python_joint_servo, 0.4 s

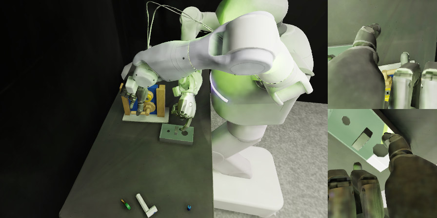R joints 99 -14 -32 106 -129 11 -3, 314 108 92, 38 7 -92, -13 -98 -12, 57, tips -57 -56 202, -55 -123 201, -29 -73 101, -9 -76 96, 11 -84 87. L joints 145 -23 -65 91 -105 8 24, 519 193 266, 28 51 -81, 58 -77 -28, 58, tips -52 63 199, -51 132 198, -23 80 98, -2 81 92, 15 86 84. Camera 364 727 826, 4 -70 -72, -100 -5 0
right.servo_j([1.722, -0.241, -0.559, 1.857, -2.256, 0.185, -0.060])
right.gripper.move(0.057)
right.move_thumb(-0.057, -0.056, 0.202)
right.move_index(-0.055, -0.123, 0.201)
right.move_middle(-0.029, -0.073, 0.101)
right.move_ring(-0.009, -0.076, 0.096)
right.move_little(0.011, -0.084, 0.087)
left.servo_j([2.530, -0.401, -1.131, 1.582, -1.826, 0.135, 0.423])
left.gripper.move(0.058)
left.move_thumb(-0.052, 0.063, 0.199)
left.move_index(-0.051, 0.132, 0.198)
left.move_middle(-0.023, 0.080, 0.098)
left.move_ring(-0.002, 0.081, 0.092)
left.move_little(0.015, 0.086, 0.084)

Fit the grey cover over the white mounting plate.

right.servo_j([1.737, -0.200, -0.581, 1.842, -2.247, 0.187, -0.075])
right.gripper.move(0.059)
right.move_thumb(-0.057, -0.057, 0.202)
right.move_index(-0.054, -0.123, 0.201)
left.gripper.move(0.059)
left.move_thumb(-0.052, 0.064, 0.199)
left.move_index(-0.051, 0.131, 0.198)
